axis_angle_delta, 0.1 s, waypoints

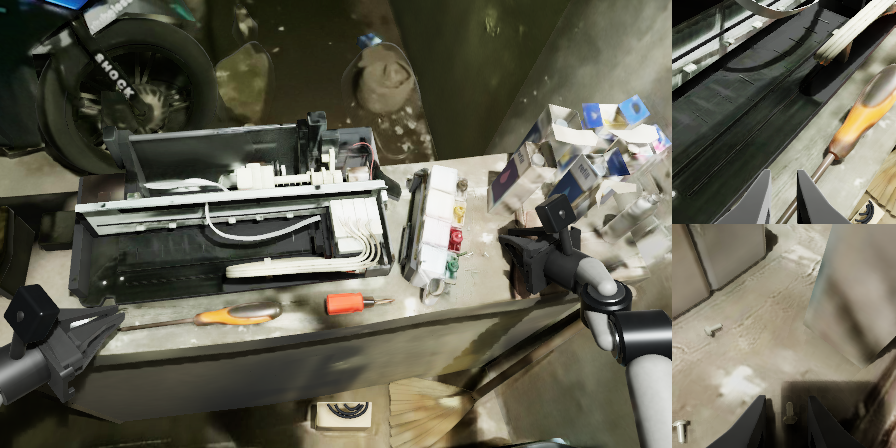R 539 -314 13, 72 42 -56, 50 -86 1, 18. L 411 253 98, 61 -68 -40, -74 -67 2, 11. Camera 212 35 713, 46 -9 -88, -7 -100 7

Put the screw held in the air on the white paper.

right position: -0.1 -0.2 0.5; rotation: -0.11 0.36 -0.93 0.7; gripper: 1.8
left position: 0.0 0.0 0.0; rotation: 0.44 0.50 0.75 0.1; gripper: 1.2
